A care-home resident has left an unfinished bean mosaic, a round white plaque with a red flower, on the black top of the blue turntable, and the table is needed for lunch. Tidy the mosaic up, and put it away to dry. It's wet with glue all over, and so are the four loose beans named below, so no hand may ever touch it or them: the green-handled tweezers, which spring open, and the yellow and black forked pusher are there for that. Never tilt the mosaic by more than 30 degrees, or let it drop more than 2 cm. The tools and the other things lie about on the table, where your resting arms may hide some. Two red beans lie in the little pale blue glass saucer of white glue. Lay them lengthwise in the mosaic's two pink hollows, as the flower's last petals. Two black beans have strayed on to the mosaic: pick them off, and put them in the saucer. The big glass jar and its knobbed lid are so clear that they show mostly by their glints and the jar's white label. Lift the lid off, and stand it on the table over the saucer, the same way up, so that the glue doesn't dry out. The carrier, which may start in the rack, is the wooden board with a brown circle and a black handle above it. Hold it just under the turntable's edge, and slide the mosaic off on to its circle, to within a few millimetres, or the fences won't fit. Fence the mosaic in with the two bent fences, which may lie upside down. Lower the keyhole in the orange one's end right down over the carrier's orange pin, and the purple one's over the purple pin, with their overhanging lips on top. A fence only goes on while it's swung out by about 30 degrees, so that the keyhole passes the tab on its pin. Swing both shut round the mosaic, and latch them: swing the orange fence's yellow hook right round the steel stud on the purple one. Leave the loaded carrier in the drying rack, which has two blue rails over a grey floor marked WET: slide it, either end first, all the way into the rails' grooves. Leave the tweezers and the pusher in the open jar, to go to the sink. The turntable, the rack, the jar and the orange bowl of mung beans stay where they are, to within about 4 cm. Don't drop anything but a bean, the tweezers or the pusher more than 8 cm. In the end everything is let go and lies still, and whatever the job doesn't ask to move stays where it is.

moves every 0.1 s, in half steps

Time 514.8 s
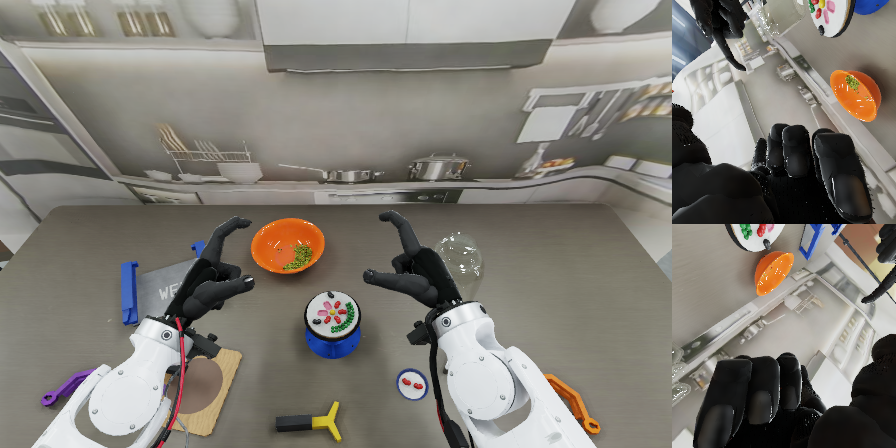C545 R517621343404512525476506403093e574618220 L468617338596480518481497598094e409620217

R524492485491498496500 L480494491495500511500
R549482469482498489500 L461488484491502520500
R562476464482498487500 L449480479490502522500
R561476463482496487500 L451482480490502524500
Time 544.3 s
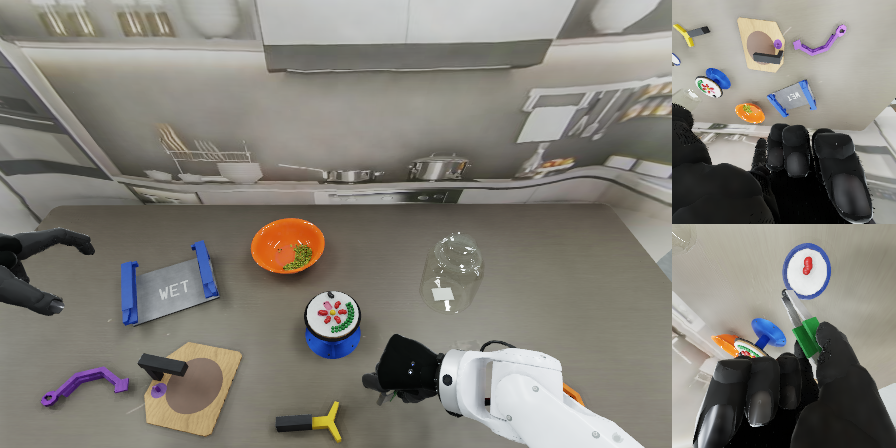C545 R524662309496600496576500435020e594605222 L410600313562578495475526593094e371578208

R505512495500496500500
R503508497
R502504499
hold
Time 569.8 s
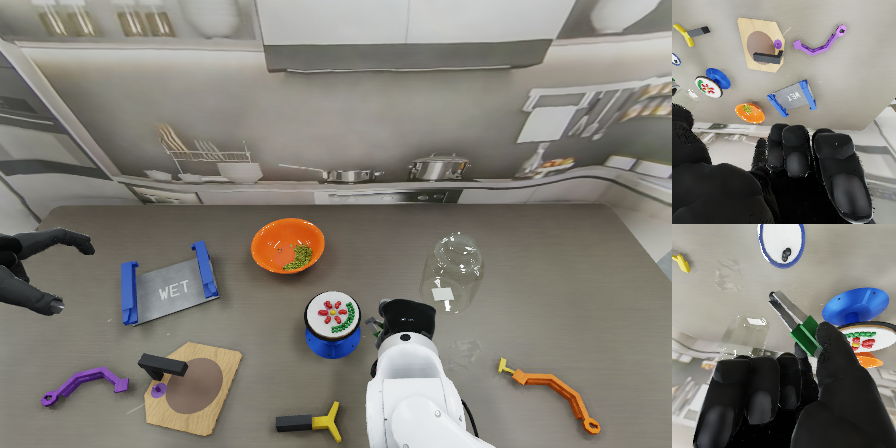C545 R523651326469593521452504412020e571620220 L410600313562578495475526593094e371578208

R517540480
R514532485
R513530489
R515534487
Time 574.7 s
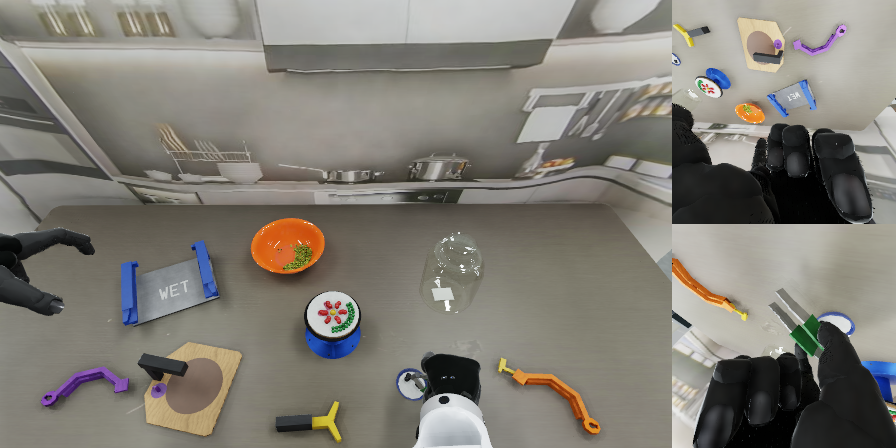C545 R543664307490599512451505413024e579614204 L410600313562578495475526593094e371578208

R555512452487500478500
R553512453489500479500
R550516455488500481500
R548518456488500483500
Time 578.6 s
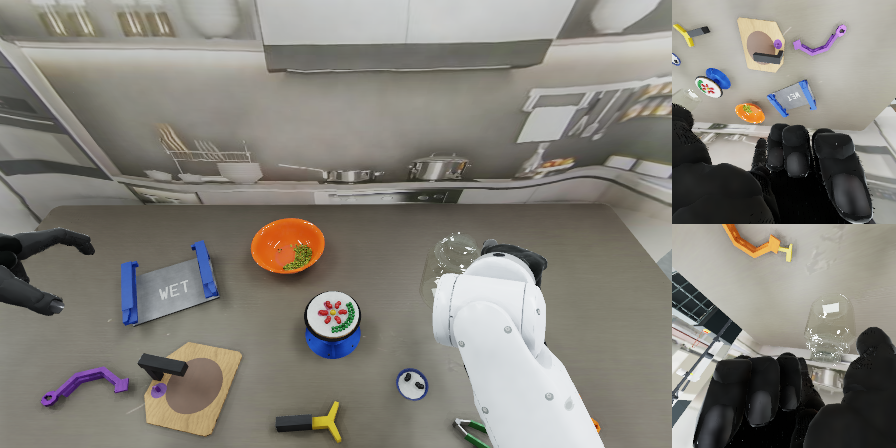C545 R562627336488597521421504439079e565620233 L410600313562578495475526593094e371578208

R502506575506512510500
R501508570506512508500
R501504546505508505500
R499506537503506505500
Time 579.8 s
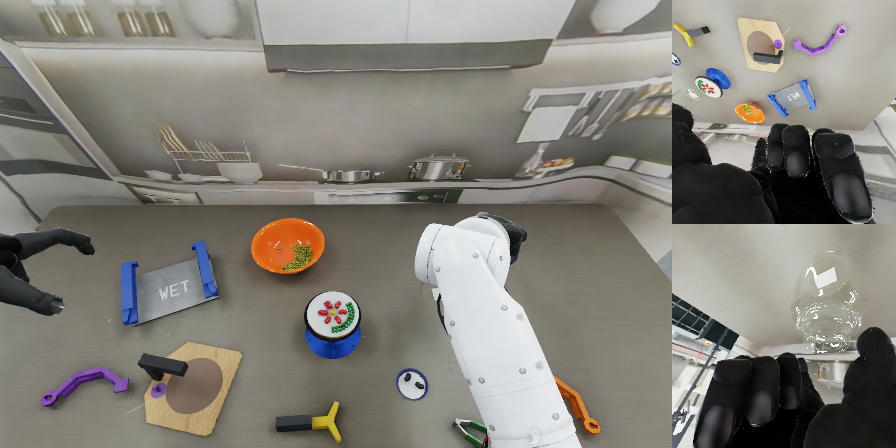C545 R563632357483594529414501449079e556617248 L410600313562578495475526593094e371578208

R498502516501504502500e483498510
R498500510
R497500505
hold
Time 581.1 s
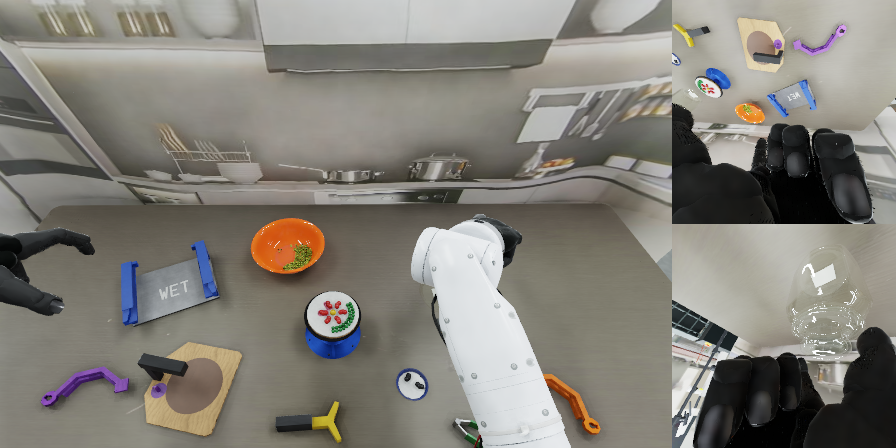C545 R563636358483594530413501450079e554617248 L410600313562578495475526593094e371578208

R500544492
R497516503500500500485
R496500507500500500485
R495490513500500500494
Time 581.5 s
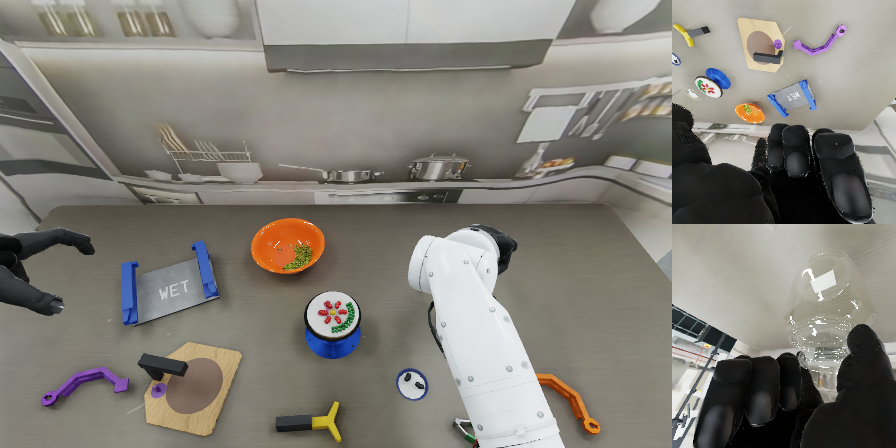C545 R562639359483594530413500450065e553617247 L410600313562578495475526593094e371578208

R492486515
R494492509500500500480
R495498503500500500480
R498502500500500500490
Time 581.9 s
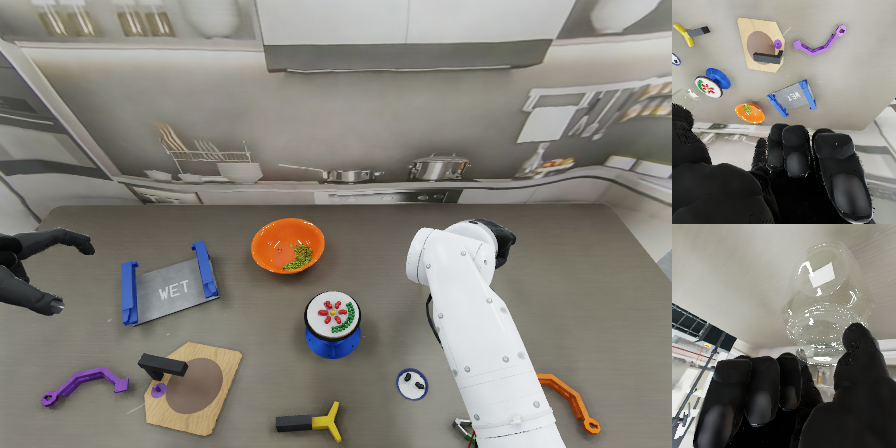C545 R562638360483594530413501450059e553616249 L410600313562578495475526593094e371578208

R498502500500498500490
R498502500500498500490
R499482498
R499462498
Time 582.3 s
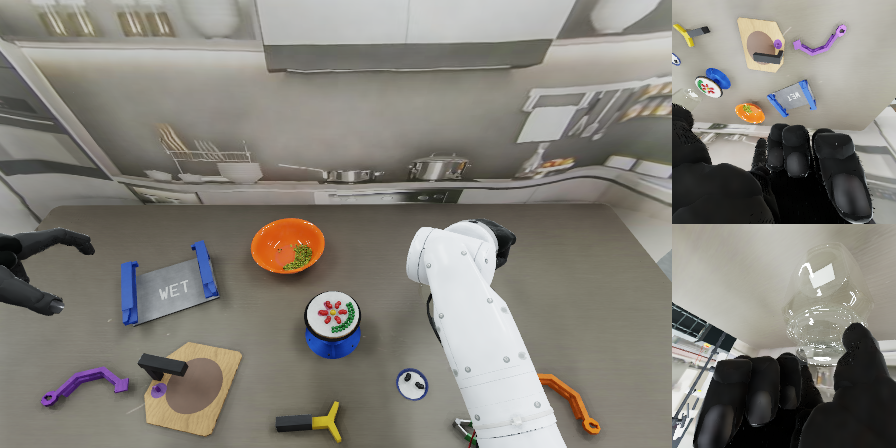C545 R562636360483594529413500450059e553616250 L410600313562578495475526593094e371578208

R500446502
R501440504
R501460504
R501480504
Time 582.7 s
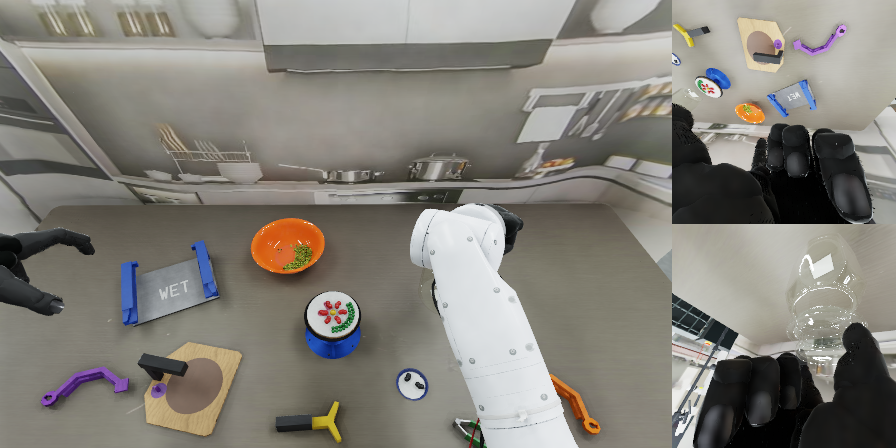C545 R562629360483594530414500450059e554615252 L410600313562578495475526593094e371578208

R500496502
R500496502
R500496502
R501496502
R501496502
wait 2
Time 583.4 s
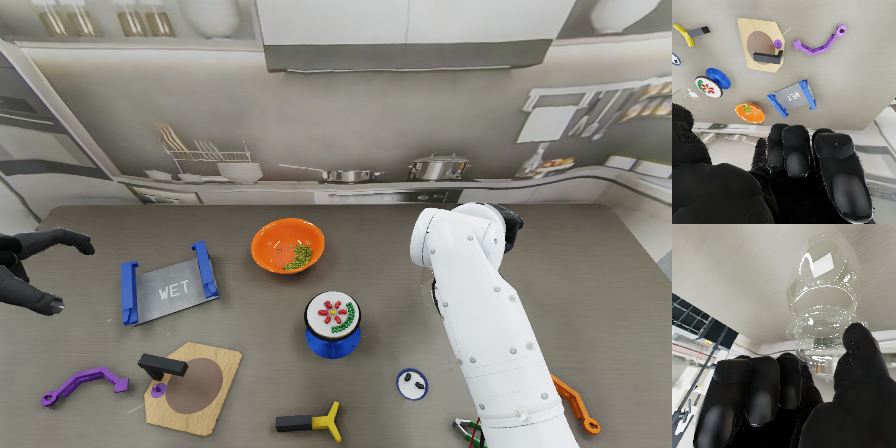C545 R562628360483594530414500450059e554615251 L410600313562578495475526593094e371578208

R486500472
R474500446500496500490
R467506434498494501490
R469506433498494500490
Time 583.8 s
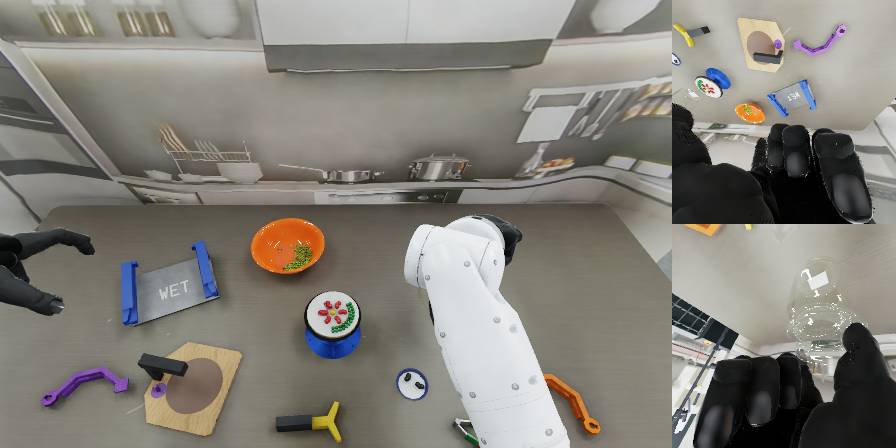C545 R557627351482594530415501448059e554618244 L410600313562578495475526593094e371578208

R467506432500494500490
R467508434498494501490
R469510433498494501490
R469510433e479518433
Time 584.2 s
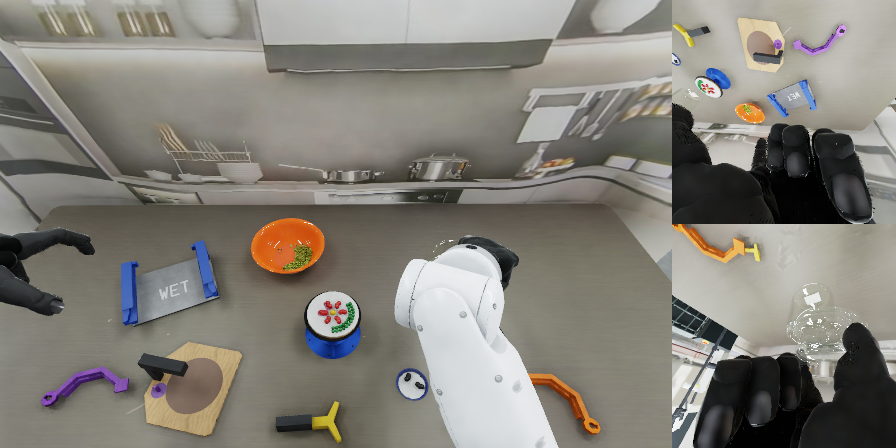C545 R551627338482594530417501444059e554622234 L410600313562578495475526593094e371578208

R469514433498494500490e474516432
R466528436497492503490
R470536437500494502490
R472540439498494501490
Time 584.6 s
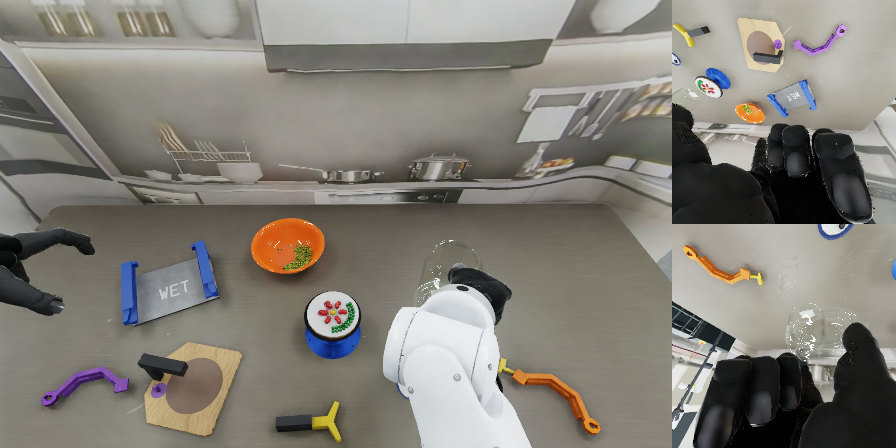C545 R545632326480594529419501441059e552624221 L410600313562578495475526593094e371578208

R476550447498494500490
R480560454498494500490e500498434
R482566456496494501490e497496437
R485570461
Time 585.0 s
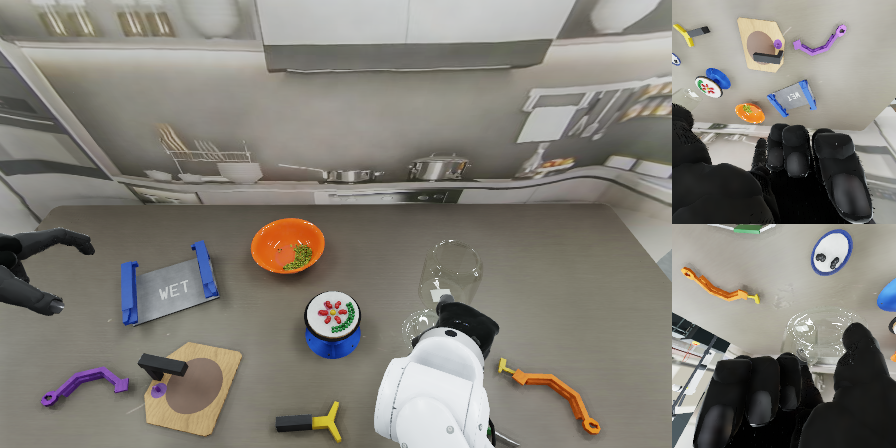C545 R541642319478593528422501438059e552623209 L410600313562578495475526593094e371578208

R486572466498496500490
R489570469496496499490
R495548478e485496469
R496538483498498500490e476496471
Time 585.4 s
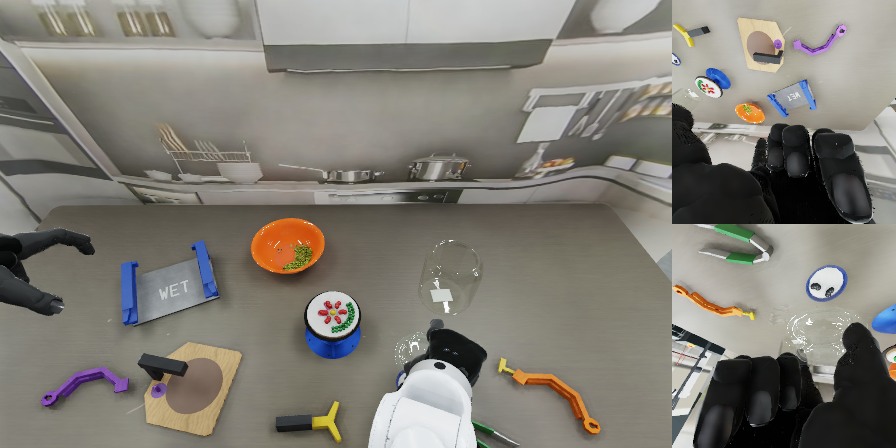C545 R539652315478593528424501435059e552622202 L410600313562578495475526593094e371578208

R496538484
R498540481496498499490
R498530485
R499526487e480496483
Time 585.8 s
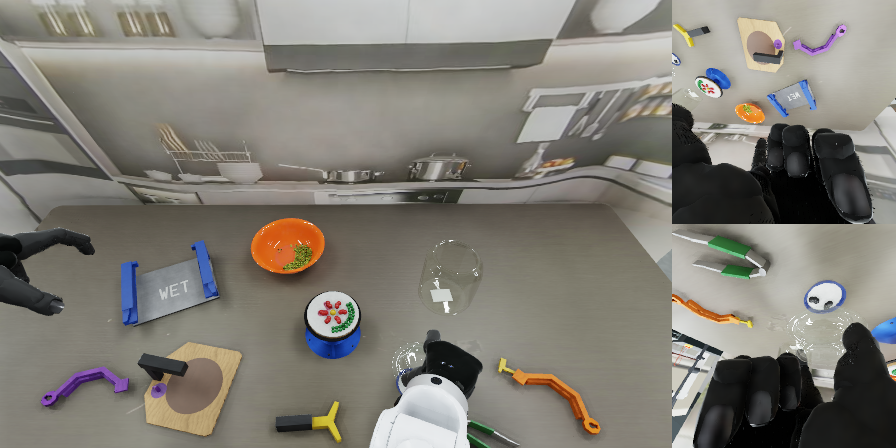C545 R538657313478594527425501434059e551622199 L410600313562578495475526593094e371578208

R497524489e475496484
R499522489
R500520490
R500520490498500501490
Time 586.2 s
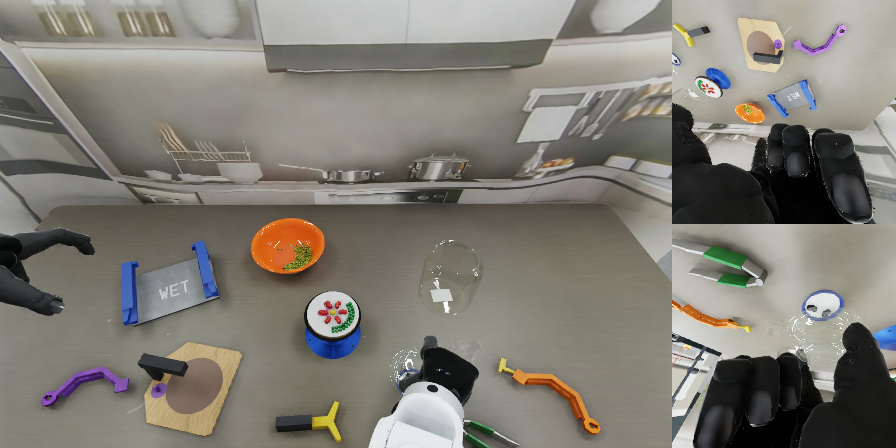C545 R538660311477594527425501434059e548621197 L410600313562578495475526593094e371578208

R500518490
R501512494e484498490
R503508495e483498492
R501506494
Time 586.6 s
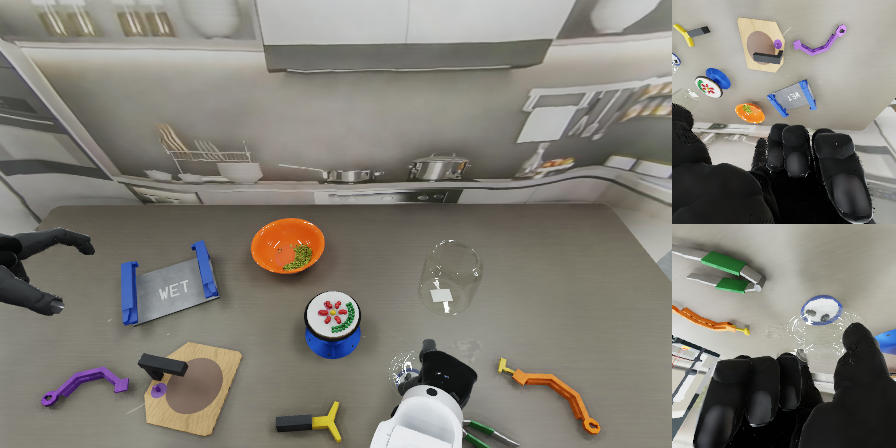C545 R538662311477594526425500434059e546621196 L410600313562578495475526593094e371578208

R503506497
R501504496
R501504496
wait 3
R500516500
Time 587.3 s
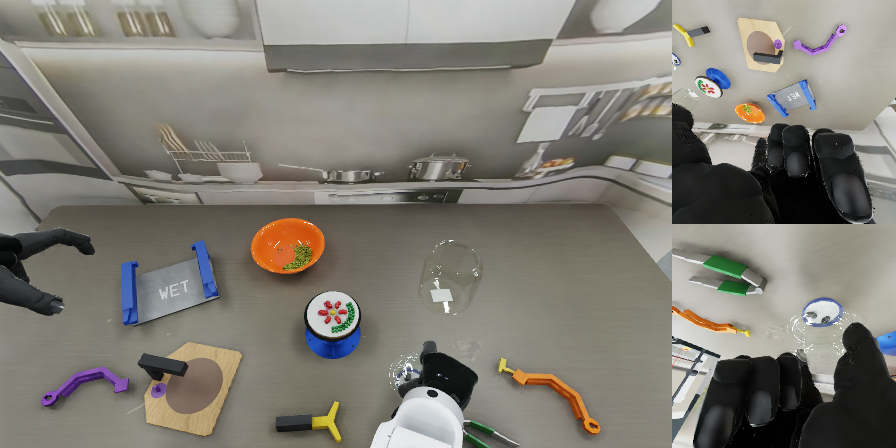C545 R538663310477594526425500434059e546621196 L410600313562578495475526593094e371578208

R500530502
R500534502
R500526502
R500514502
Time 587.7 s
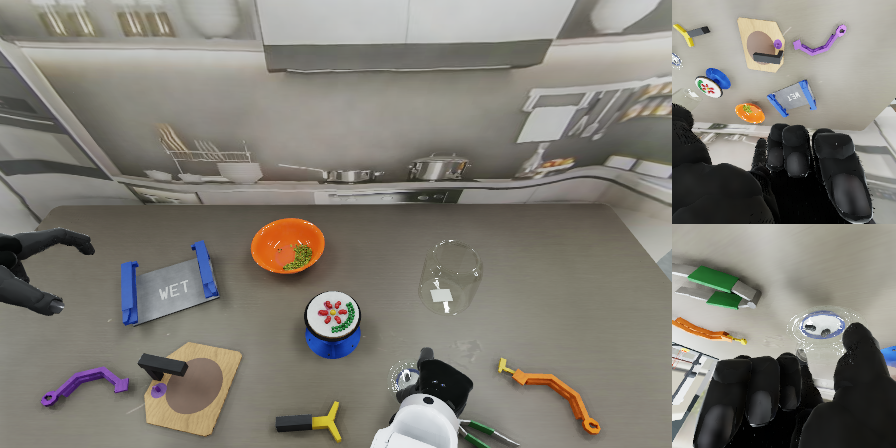C545 R538669310477594526425500434059e546621196 L410600313562578495475526593094e371578208

R501510502e482498498
R501510504e480498497
R503514495500500500514
R505514489500498500513
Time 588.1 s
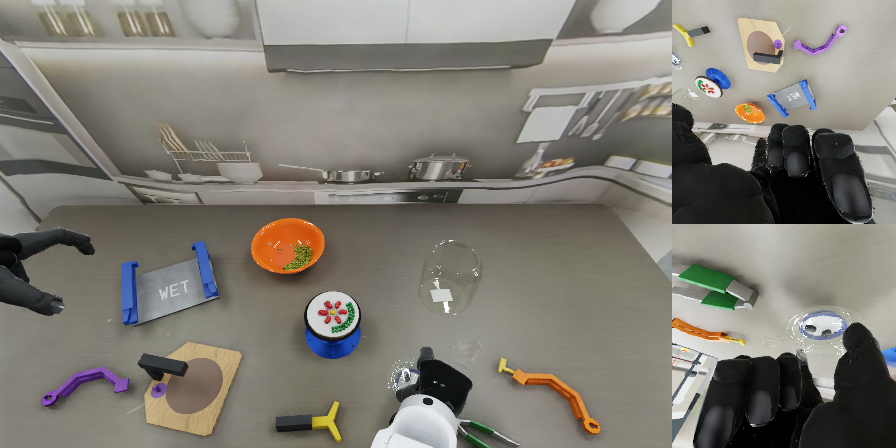C545 R538670311477593527425501434063e543621196 L410600313562578495475526593094e371578208

R505516487498500500508
R507512489498500500514
R507510489498500500513
R507510489498500500506
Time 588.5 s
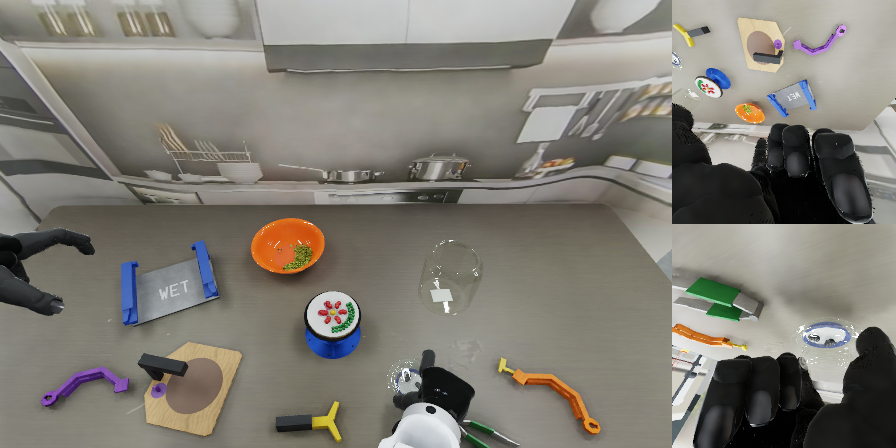C545 R539672309477594526425500434078e544620194 L410600313562578495475526593094e371578208

R503506495
R503504497e493498496
R502504499e493498496
R500504498
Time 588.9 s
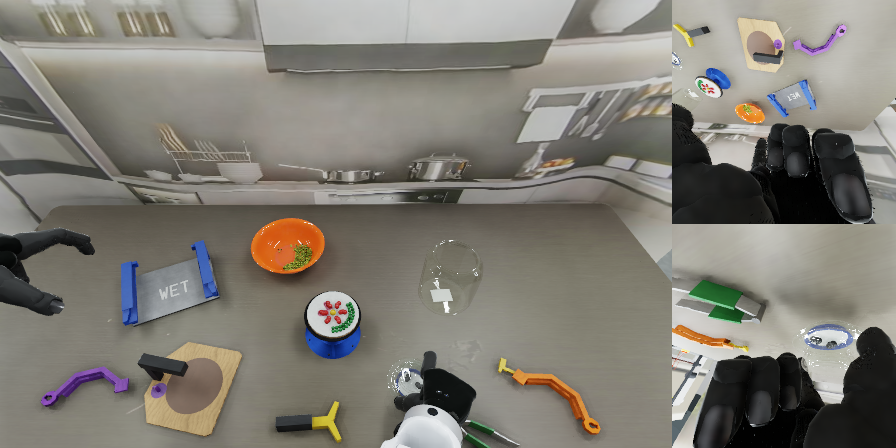C545 R539672308477594526425500434079e543620194 L410600313562578495475526593094e371578208

hold
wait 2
R499466498
R500430498
R505398497494494490500
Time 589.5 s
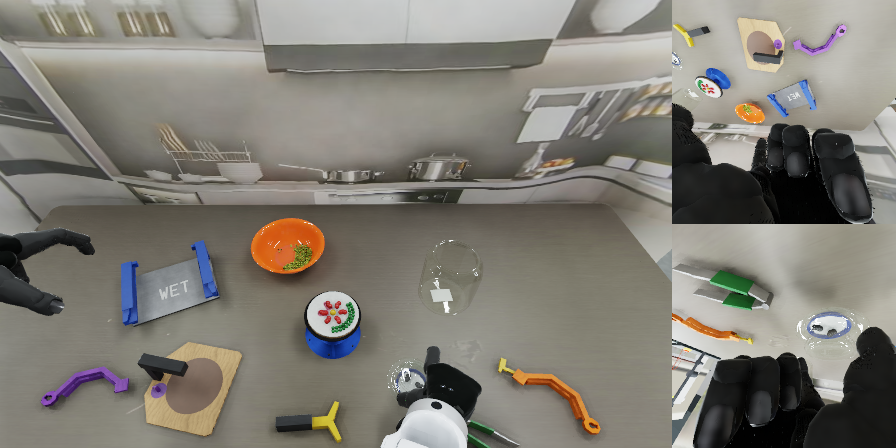C545 R540664307479595523425500434079e544620193 L410600313562578495475526593094e371578208

R513392491486488480500
R517388490483486475500
R519390488481486475500
R531410481481486475478
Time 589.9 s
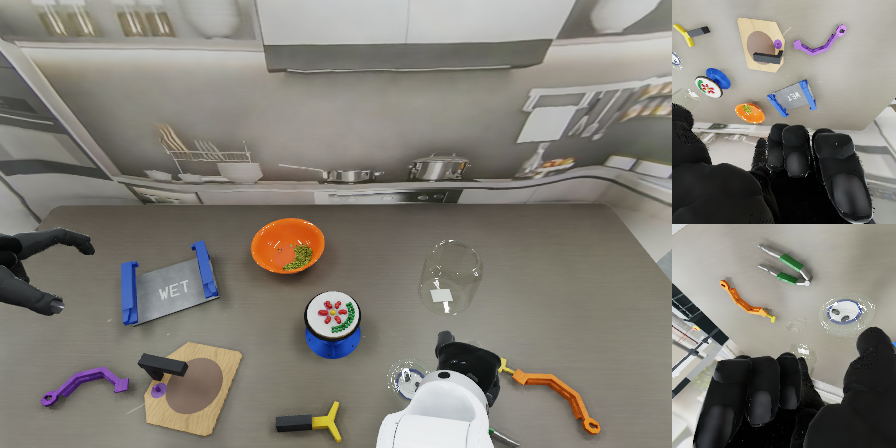C545 R545645303496600506432502426073e547621196 L410600313562578495475526593094e371578208

R544428472482484473478
R549478467481486475479
R549518469483488475490
R536532472486492482500
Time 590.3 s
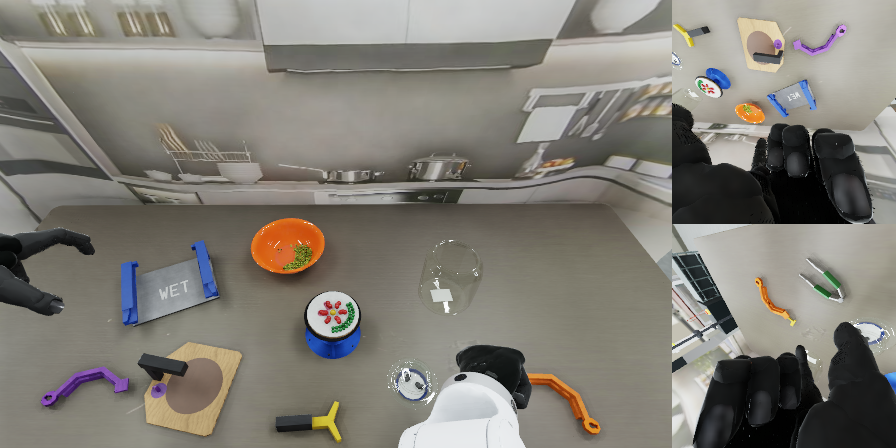C545 R553642297513599494440503420047e554620195 L410600313562578495475526593094e371578208

R524546479486492482500
R520560484486490482500
R516566483484490482500
R509540490490494489500e501498494
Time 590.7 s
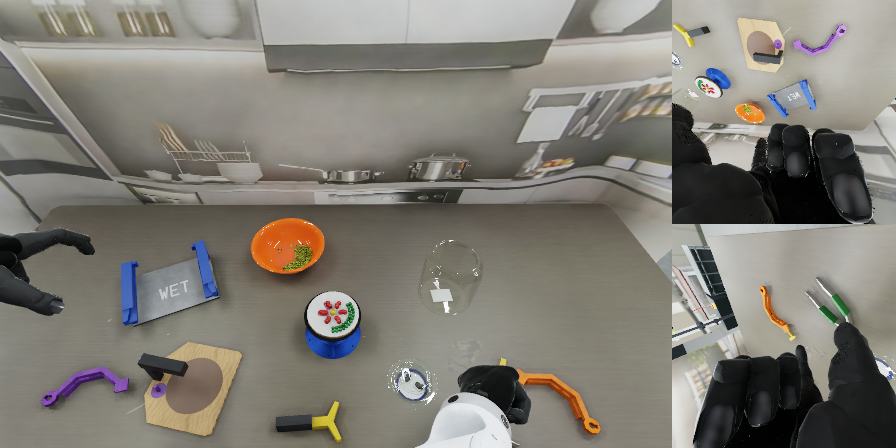C545 R557652294525596486445502416047e558619193 L410600313562578495475526593094e371578208

R504532493492496492500
R506532493492496492500
R505534495492494492500
R505526497494496492500
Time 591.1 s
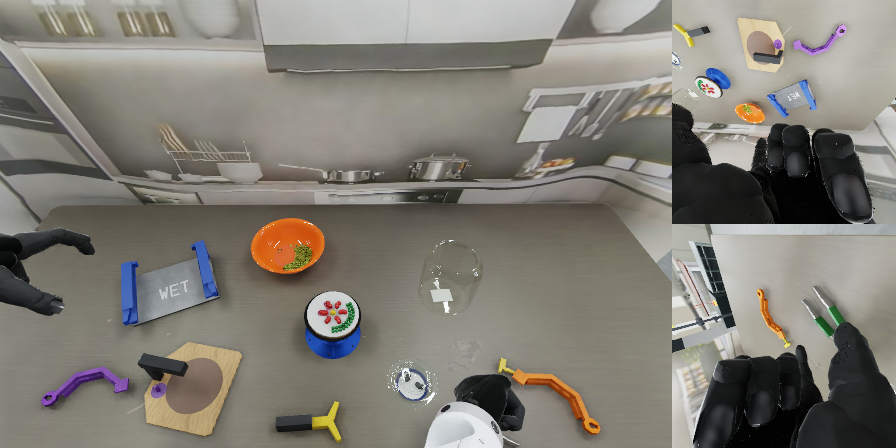C545 R559658292530594482448501415047e558619193 L410600313562578495475526593094e371578208

R502522499496496493500
R502516500497496495500
R502514500497498495500
R502512500
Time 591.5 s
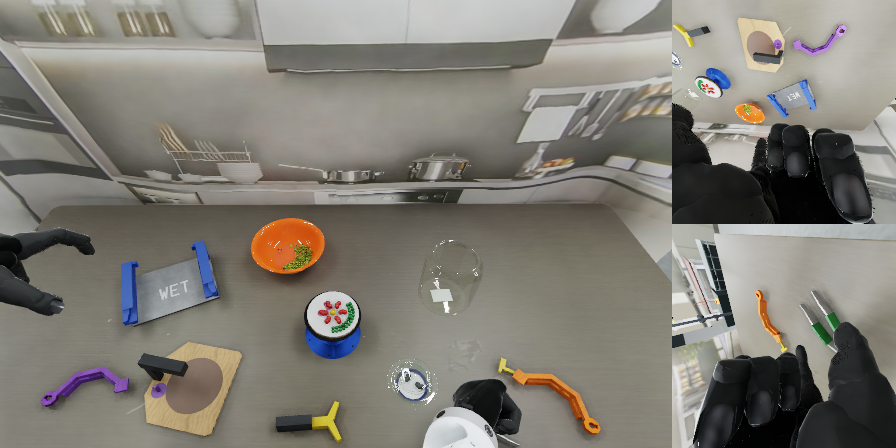C545 R559662292534592480449500414047e559619193 L410600313562578495475526593094e371578208

R500514500497498497500
R500512500497496497500
R500506502
hold
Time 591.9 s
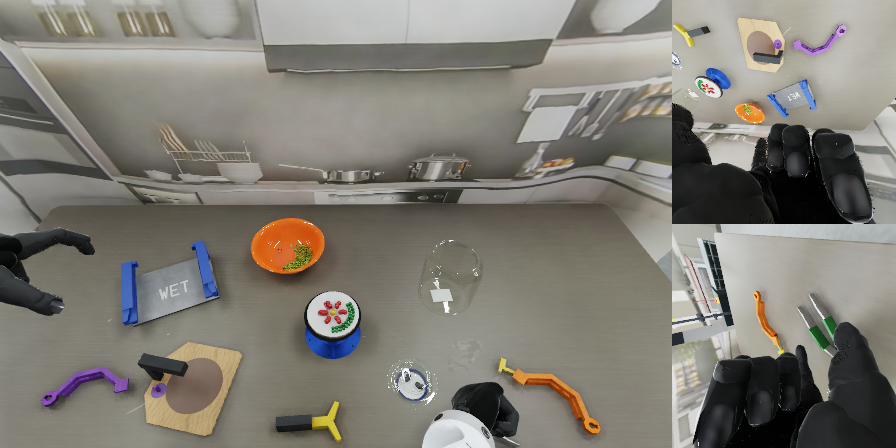C545 R560664292536591479450499413047e559619193 L410600313562578495475526593094e371578208

hold
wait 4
R503522503500498498500
R505546503500494498500
R504548499
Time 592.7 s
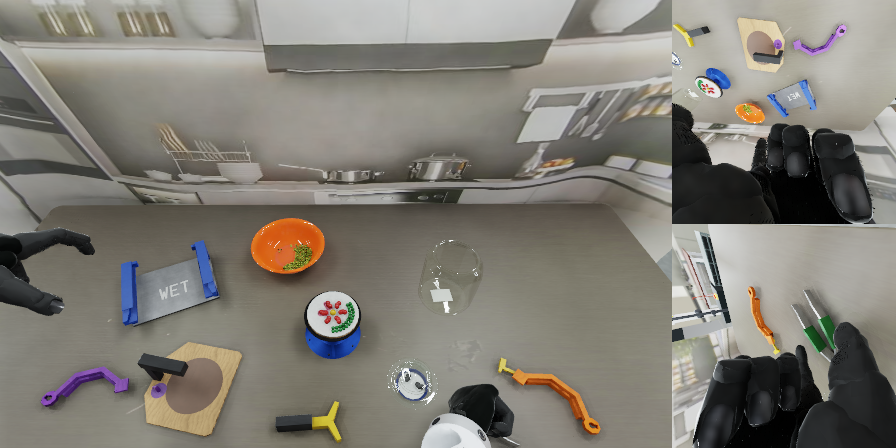C545 R560669293537591480453500412047e560619194 L410600313562578495475526593094e371578208

R503536497
R495524503500500502486
R492518508500502502486
R492508506500502500486
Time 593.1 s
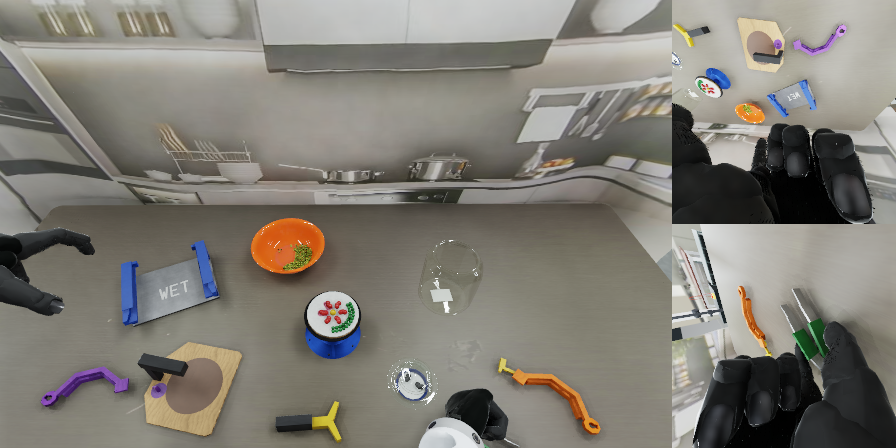C545 R559674293537591480453500412030e559619195 L410600313562578495475526593094e371578208

R498502501500500500493
hold
hold
hold
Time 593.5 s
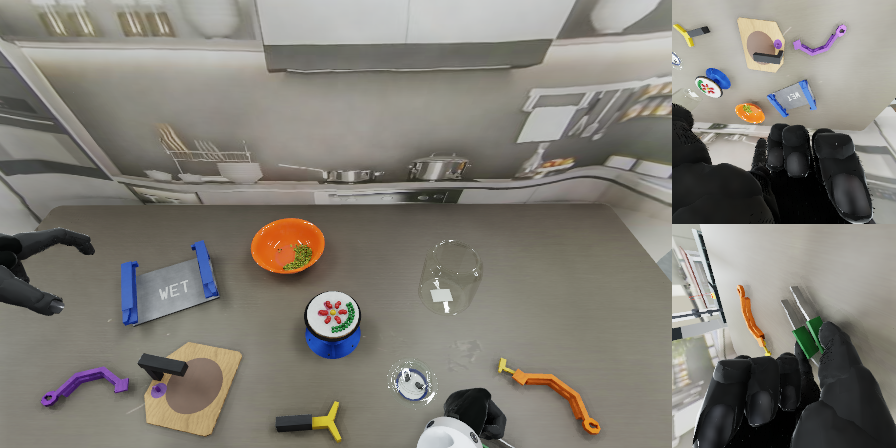C545 R559674293537591480453500412025e559619195 L410600313562578495475526593094e371578208

hold
R500480500
R500460500
R502448500
R502448500
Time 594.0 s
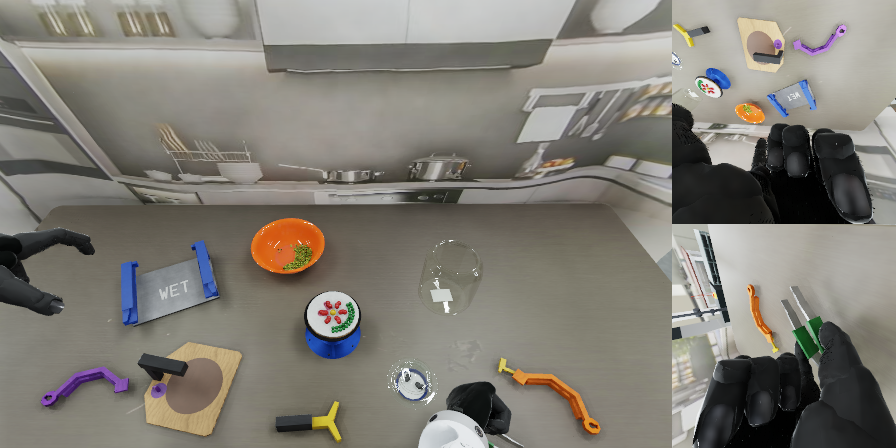C545 R559667293537591480453499412025e559619195 L410600313562578495475526593094e371578208

R502470500
R502490500
hold
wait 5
R500460516509500515500
